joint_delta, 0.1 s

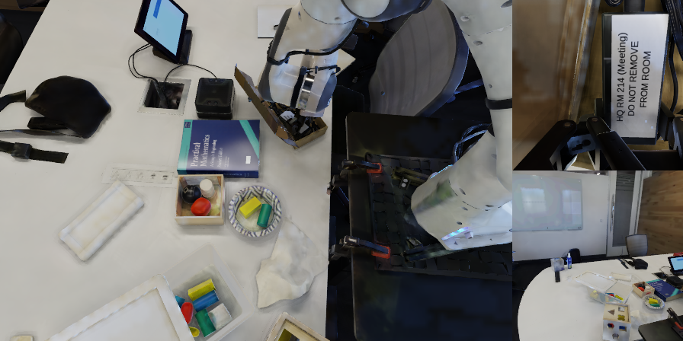R joints -32 50 -6 -126 69 171 120, 307 -317 18, 5 5 -100, -71 -70 -8, 49. Camera 407 298 914, 3 -45 -89, -100 -7 0

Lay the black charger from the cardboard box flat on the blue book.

R533445462457468468538460
